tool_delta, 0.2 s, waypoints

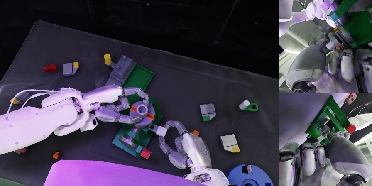R 75 731 174, -75 46 48, -55 -3 -83, 19, tips -41 -81 196, -41 -110 199, -21 -75 99, -2 -79 92, 15 -87 82. L 6 618 211, 87 26 -41, 42 0 91, 30, tips -46 78 197, -46 118 199, -20 75 102, 0 77 96, 19 83 84. Camera 796, 0 92 40, 100 0 0

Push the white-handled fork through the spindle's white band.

R499501503500500500481i500500500l500500500 L500500500500500500470i500500500m500500500r500500500
